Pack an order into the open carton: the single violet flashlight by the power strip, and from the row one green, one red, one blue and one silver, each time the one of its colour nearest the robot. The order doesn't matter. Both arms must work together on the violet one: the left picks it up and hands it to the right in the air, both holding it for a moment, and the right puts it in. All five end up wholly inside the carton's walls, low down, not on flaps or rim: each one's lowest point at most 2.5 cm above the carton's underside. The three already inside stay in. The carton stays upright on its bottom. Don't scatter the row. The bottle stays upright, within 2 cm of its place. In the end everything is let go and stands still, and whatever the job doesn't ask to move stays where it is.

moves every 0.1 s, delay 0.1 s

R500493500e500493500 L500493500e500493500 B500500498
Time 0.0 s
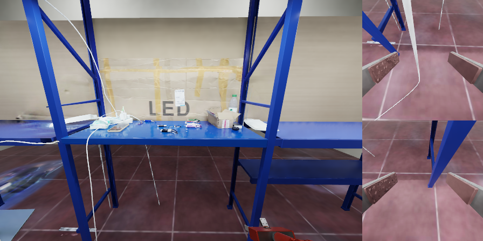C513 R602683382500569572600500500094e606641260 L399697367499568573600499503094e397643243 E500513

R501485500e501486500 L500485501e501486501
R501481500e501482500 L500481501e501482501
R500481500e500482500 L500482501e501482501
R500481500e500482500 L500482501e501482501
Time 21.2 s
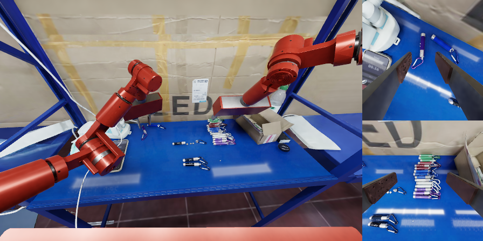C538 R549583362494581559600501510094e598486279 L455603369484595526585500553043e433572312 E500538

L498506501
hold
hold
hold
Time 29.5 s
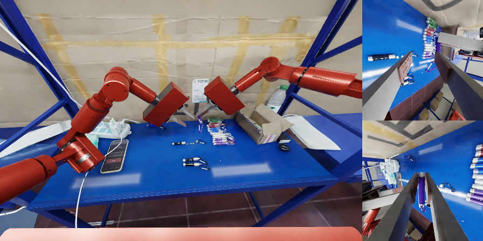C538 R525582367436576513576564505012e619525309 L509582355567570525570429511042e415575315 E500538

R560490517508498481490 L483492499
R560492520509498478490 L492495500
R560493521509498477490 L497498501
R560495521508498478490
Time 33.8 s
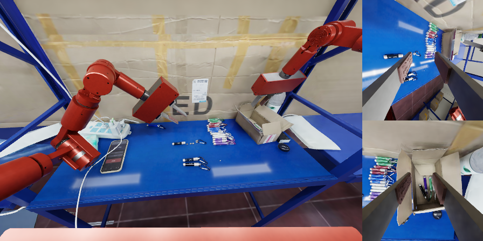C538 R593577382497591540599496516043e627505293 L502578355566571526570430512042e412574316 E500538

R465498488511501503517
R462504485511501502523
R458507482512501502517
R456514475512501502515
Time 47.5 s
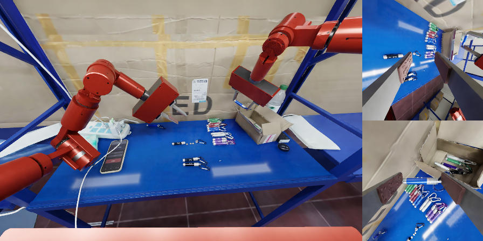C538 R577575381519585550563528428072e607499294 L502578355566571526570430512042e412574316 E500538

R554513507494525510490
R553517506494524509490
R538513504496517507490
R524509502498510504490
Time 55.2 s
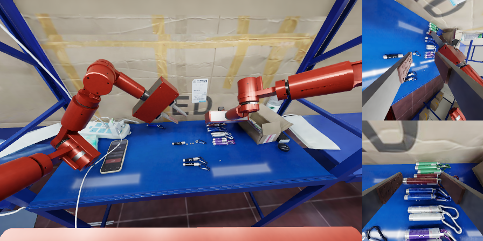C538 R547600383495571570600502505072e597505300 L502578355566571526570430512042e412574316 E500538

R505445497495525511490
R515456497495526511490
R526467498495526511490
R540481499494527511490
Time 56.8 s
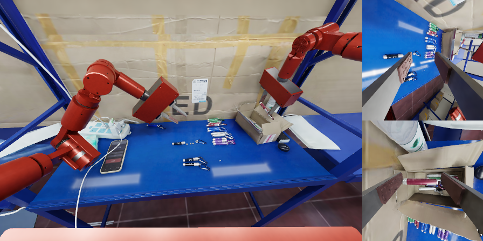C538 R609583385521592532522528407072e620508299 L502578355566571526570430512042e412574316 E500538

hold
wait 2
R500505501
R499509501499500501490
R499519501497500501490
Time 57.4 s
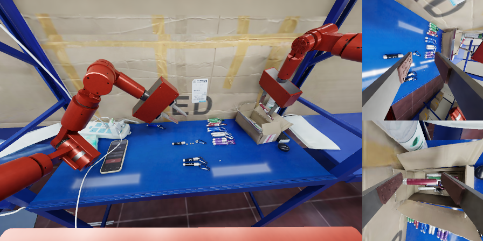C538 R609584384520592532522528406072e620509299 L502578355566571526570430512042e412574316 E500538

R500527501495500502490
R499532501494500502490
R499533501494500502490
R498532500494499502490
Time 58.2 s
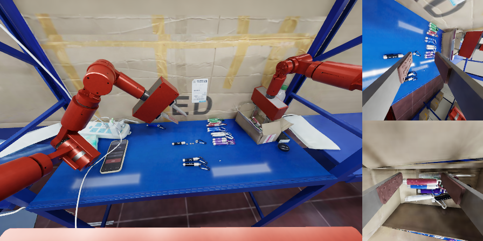C538 R608606385516597519522515404072e618522308 L502578355566571526570430512042e412574316 E500538

R500501500500500500512
R500500500500500500508
hold
hold
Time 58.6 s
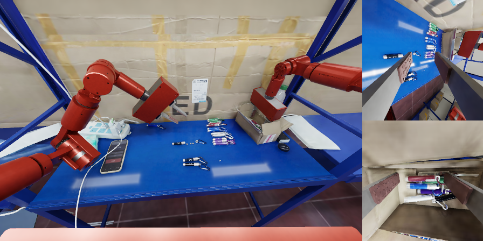C538 R608607386516597519522515404085e618523309 L502578355566571526570430512042e412574316 E500538

hold
hold
R500490500501500500500
R500480500503500499500
R500460501506500498500
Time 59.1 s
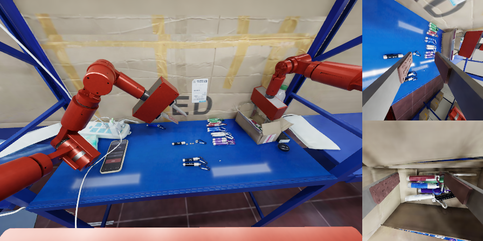C538 R608605385516597520522516404084e618521307 L502578355566571526570430512042e412574316 E500538

R500443501507501498500
R493438501509496496500
R484440501511490493500
R470464501509481490500
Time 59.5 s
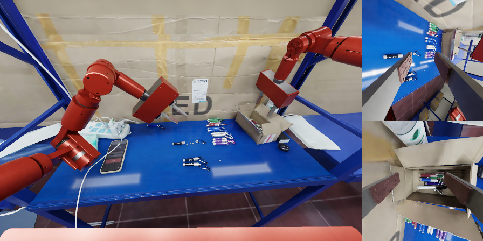C538 R605579385521592534530527408084e617509300 L502578355566571526570430512042e412574316 E500538

R459487501507474488500
R454498500506471488500
R454499501506471488500
R455502501506471488505
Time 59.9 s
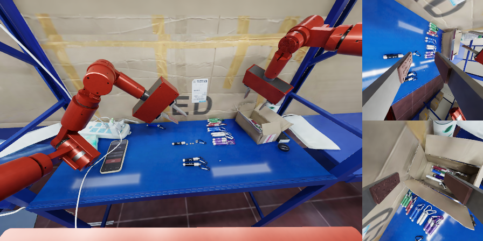C538 R586577386519584551568526432084e613501295 L502578355566571526570430512042e412574316 E500538

R455503501506471488505
R457507500506471488500e487492496
R458511500506471489500e487494497
R462521500506472488500
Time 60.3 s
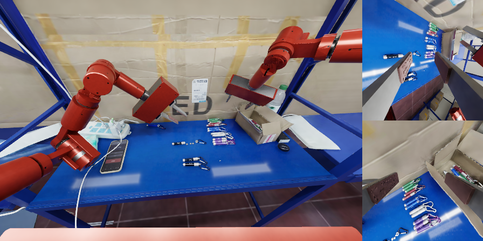C538 R567580386507576564594516471089e608499294 L502578355566571526570430512042e412574316 E500538

R465530500506472488500
R472539502505476490500
R478544505504480492500
R487541508502489495500
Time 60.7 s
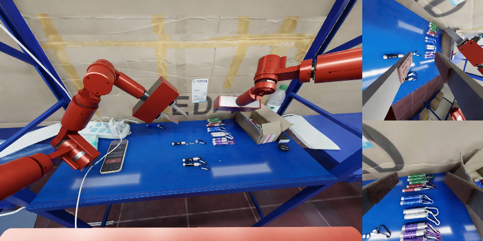C538 R555592387495571570600503504089e604502297 L502578355566571526570430512042e412574316 E500538

R495535510500497498500
R498524508
R499515505
R500506502
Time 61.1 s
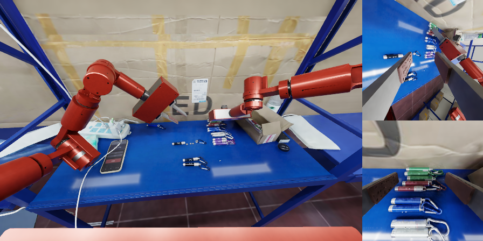C538 R553605390493571570600500510089e601508303 L502578355566571526570430512042e412574316 E500538

hold
hold
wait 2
R500502502
R499504503
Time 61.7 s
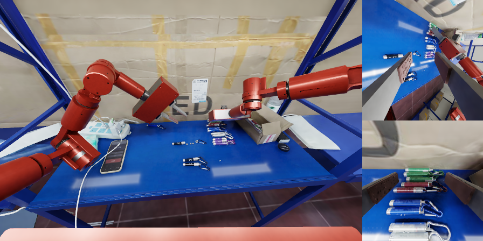C538 R553606390493571570600500510089e600509304 L502578355566571526570430512042e412574316 E500538

R498508505501501501500
R498511507
R498512506
R499510504
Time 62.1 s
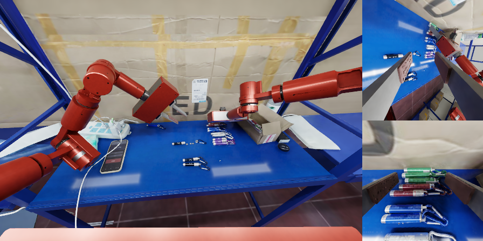C538 R552610393493570571600501509089e599512305 L502578355566571526570430512042e412574316 E500538

R499507503
R499505502
hold
hold
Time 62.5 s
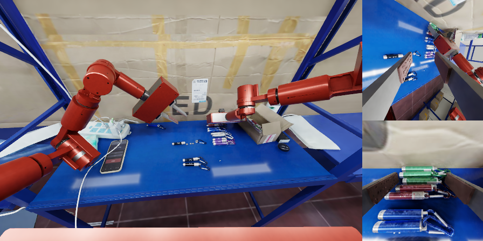C538 R552612394493570571600501509089e598514307 L502578355566571526570430512042e412574316 E500538

hold
hold
R500499500500500500460
R500499500500500500460
R500500500500500500460
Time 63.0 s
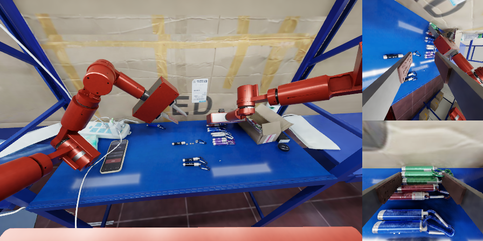C538 R552612394493570571600501509072e598514307 L502578355566571526570430512042e412574316 E500538

R500500500500500500460
R500500500500500500460
R500500500500500500460
R500497500
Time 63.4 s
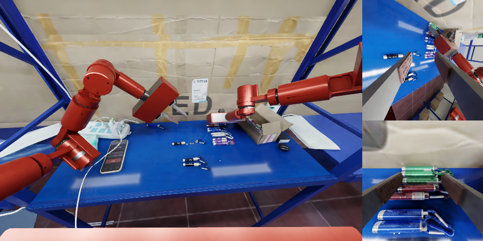C538 R552612394493570571600501509072e598514307 L502578355566571526570430512042e412574316 E500538

R501495500
R501486500
R500476500
R500457496498509504490
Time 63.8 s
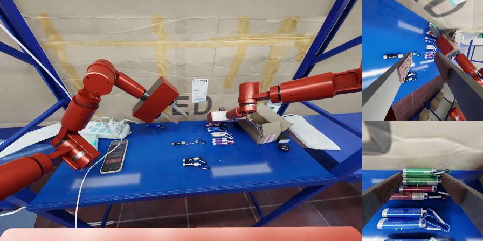C538 R552609393493570571600500509072e598512305 L502578355566571526570430512042e412574316 E500538

R501443492497518508490
R506441489496524510490
R510445487494528512490
R521459488494529513490
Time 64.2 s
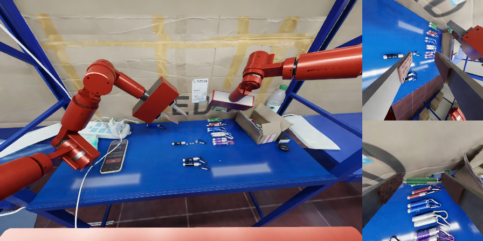C538 R555583389506575566596514474072e599503298 L502578355566571526570430512042e412574316 E500538

R532473488494529512490
R543486489494529512490
R547494490494529512490
R551500492494529512490
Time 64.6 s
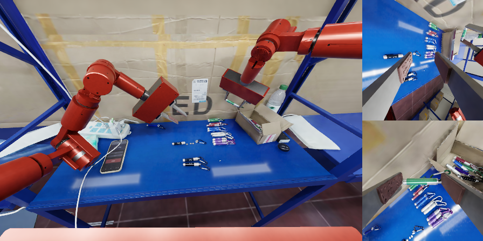C538 R569576385517581556576526440072e602500295 L502578355566571526570430512042e412574316 E500538

R552504493494529512490
R553511495494528512490
R553517498494527512490
R539515499496520508490
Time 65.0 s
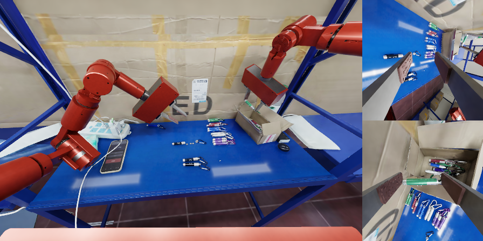C538 R591579383521589540538530413072e610502297 L502578355566571526570430512042e412574316 E500538

R524511499497512505490
R510505500499505503490
R504502500
hold
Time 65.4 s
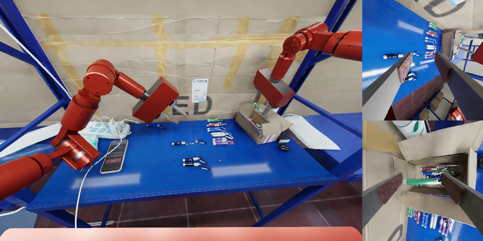C538 R601583383521592533522528407072e615506299 L502578355566571526570430512042e412574316 E500538

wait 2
R500504500499500500490
R500508501498500500490
R499519501496500501490
R499527500495499501490
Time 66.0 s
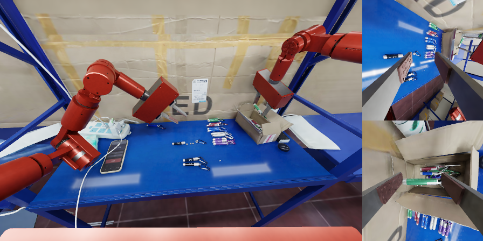C538 R601585383520593531522527406072e615508300 L502578355566571526570430512042e412574316 E500538

R500531500494499502490
R500531501494500502490
R500531501494500502490
R500530500494499502490
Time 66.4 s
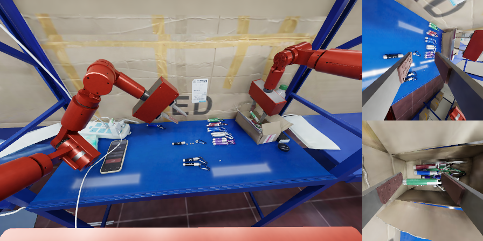C538 R601600384518596523522519404072e614516306 L502578355566571526570430512042e412574316 E500538

R500522500495499501490
R500514500
R499506500499500500514
R500501500499500500512
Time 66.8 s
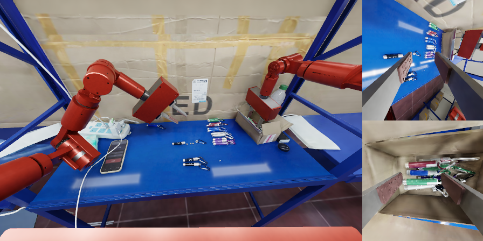C538 R601606384517597518523514404073e613521309 L502578355566571526570430512042e412574316 E500538

R500500500500500500508
hold
hold
hold
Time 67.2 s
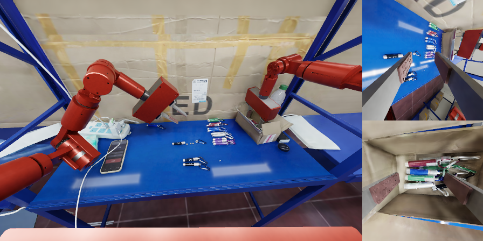C538 R601606384517597518523514404084e613521309 L502578355566571526570430512042e412574316 E500538

hold
R500491500501500500500
R500483500502500500500
R500466501505501499500
R500452501507501498500
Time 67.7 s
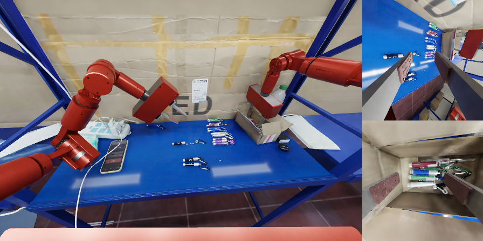C538 R600599384517596521522517404084e613517306 L502578355566571526570430512042e412574316 E500538

R500446501508501497500
R500446500508501497500
R500460501506500499500
R500475500504500499500
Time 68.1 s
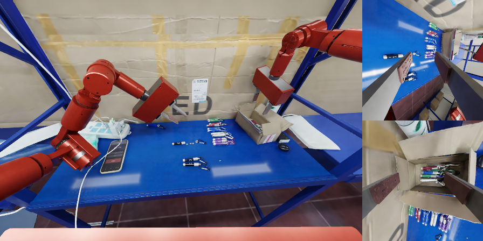C538 R600580384520593531522526406084e613508301 L502578355566571526570430512042e412574316 E500538

R500489500
R500496500
hold
hold
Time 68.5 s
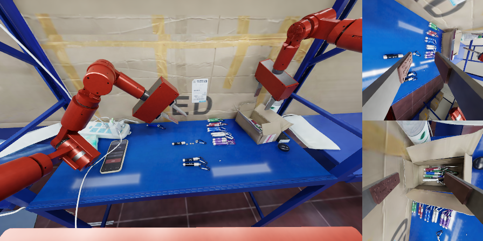C538 R600575384520592533522529407084e613505299 L502578355566571526570430512042e412574316 E500538

hold
hold
hold
hold
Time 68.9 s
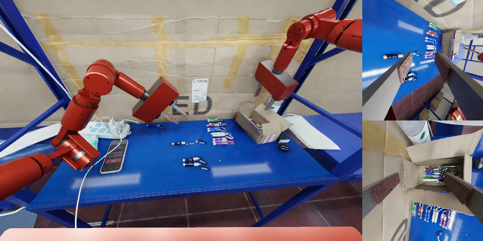C538 R600575384521592533522529407084e613505299 L502578355566571526570430512042e412574316 E500538

hold
hold
hold
hold
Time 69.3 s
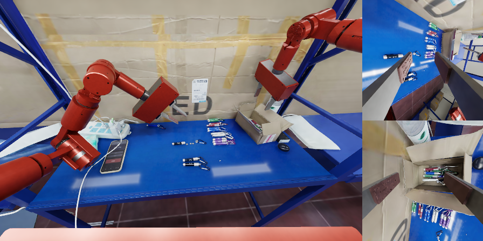C538 R600575384521592533522529407084e613505299 L502578355566571526570430512042e412574316 E500538

hold
hold
hold
hold
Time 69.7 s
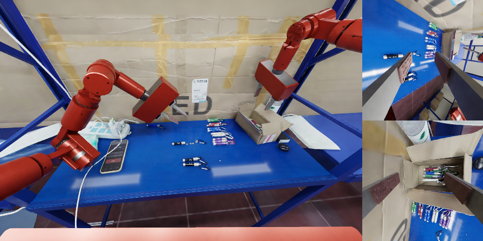C538 R600575384521592533522529407084e613505299 L502578355566571526570430512042e412574316 E500538

done
